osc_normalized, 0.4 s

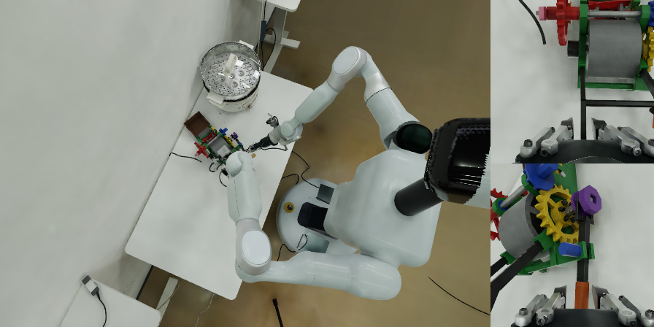R 526 -122 53, 60 42 -68, -40 -58 -71, 32. L 565 1 139, 26 -9 -96, -41 -91 -3, 22. Camera 390 213 1336, 9 -21 -97, -93 -37 0

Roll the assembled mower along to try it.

[-0.059, -0.045, 0.057, -0.002, 0.009, 0.001, 0.29, -0.022, 0.011, 0.098, 0.000, 0.000, 0.000, 0.50]
